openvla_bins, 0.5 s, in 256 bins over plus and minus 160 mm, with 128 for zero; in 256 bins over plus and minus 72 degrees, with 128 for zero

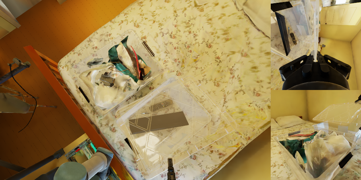R 166 347 761, 3 -85 52, -14 -52 -84, 8. Camera 1301, 0 -13 -99

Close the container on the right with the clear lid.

126 128 141 130 133 119 0
